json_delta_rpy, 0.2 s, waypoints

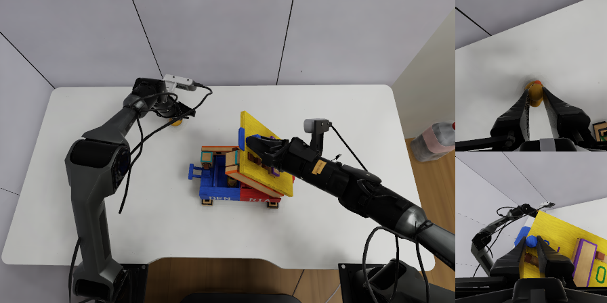R 277 -32 295, 57 79 -25, 40 -53 -75, 21. L 501 209 41, 25 -6 -97, -24 -97 0, 26. Camera 12 8 854, 40 3 -92, 0 -100 -4

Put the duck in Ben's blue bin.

{"right": {"position": {"x": -0.1, "y": 0.0, "z": 0.0}, "rotation": {"roll": -0.1, "pitch": -0.1, "yaw": 0.0}, "grip": 0.00}, "left": {"position": {"x": -9.9, "y": -16.1, "z": 45.3}, "rotation": {"roll": -3.9, "pitch": 0.6, "yaw": 8.3}, "grip": 0.00}}
